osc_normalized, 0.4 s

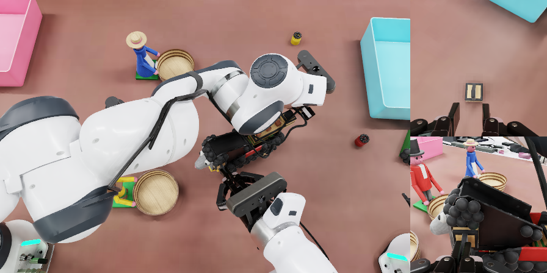R 188 -31 154, 73 47 -49, 53 -85 -1, 6. L 419 -244 91, 27 -42 -87, -84 -54 0, 27. Camera -4 -1 896, 36 3 -93, 3 -100 -2

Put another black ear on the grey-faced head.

[0.002, -0.002, 0.000, 0.000, 0.000, 0.000, 0.99, 0.070, -0.101, -0.197, 0.003, -0.004, -0.002, 0.40]
